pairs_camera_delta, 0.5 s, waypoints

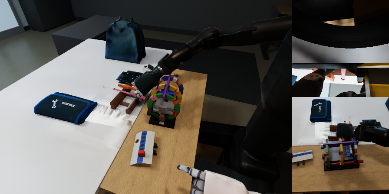R -44 -12 843, -57 36 74, -45 61 -65, 20, tips 9 94 176, 9 135 188, -6 89 119, -24 94 123, -44 99 121. L 102 186 438, -60 -1 80, -71 -44 -55, 38, tips -14 97 176, -12 157 180, 3 103 116, 23 104 115, 41 111 118. Camera 570, 0 -77 -63

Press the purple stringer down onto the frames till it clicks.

R: position x=-2 y=+8 z=+12 rotation rx=+1.4 ry=+0.2 rz=-0.4 grip=+5 thumb thumb_x=+0 thumb_y=+1 thumb_z=+0 index index_x=+0 index_y=+0 index_z=+0 ring ring_x=+0 ring_y=+0 ring_z=+0 | L: position x=+0 y=+0 z=+0 grip=+4 thumb thumb_x=+0 thumb_y=+1 thumb_z=+0 index index_x=+0 index_y=-1 index_z=+0
